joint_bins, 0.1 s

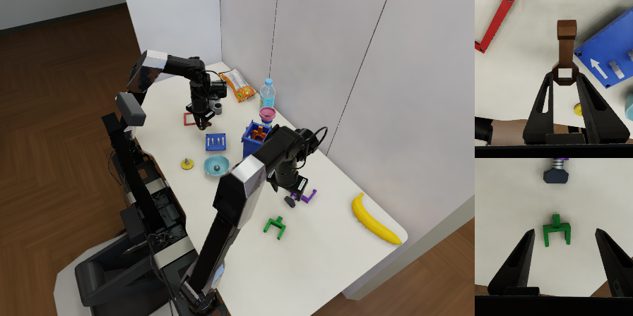R joints 12 122 -124 85 -5 -13, 350 -262 124, 17 -6 -98, 43 -89 13, 69. L joints -25 119 -101 75 -3 -44, 287 190 66, -5 -2 -100, 34 -94 0, 26. Camera -15 -563 831, 34 54 -77, 85 -53 0

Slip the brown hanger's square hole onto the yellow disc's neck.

127 130 136 128 127 126 184 124 129 126 131 129 114 0
